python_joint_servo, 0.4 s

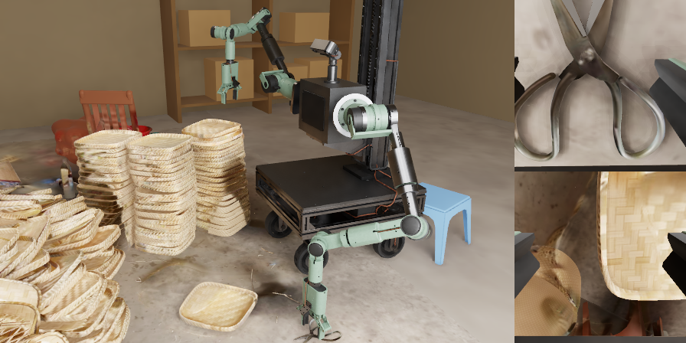R joints 91 37 -66 -111 136 93 -76, 250 -501 644, 0 -12 -99, 85 53 -6, 74. L joints 91 61 -54 -91 -32 66 -57, 266 520 22, -1 -1 -100, 23 -97 1, 75. Camera 895 1678 1094, -32 -88 -34, -94 34 0
right.servo_j([1.583, 0.650, -1.155, -1.942, 2.381, 1.616, -1.335])
right.gripper.move(0.074)
left.servo_j([1.584, 1.059, -0.937, -1.596, -0.563, 1.151, -1.003])
left.gripper.move(0.075)

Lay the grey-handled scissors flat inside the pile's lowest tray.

right.servo_j([1.581, 0.650, -1.156, -1.947, 2.380, 1.615, -1.334])
right.gripper.move(0.075)
left.servo_j([1.582, 1.061, -0.939, -1.587, -0.564, 1.146, -0.997])
left.gripper.move(0.062)
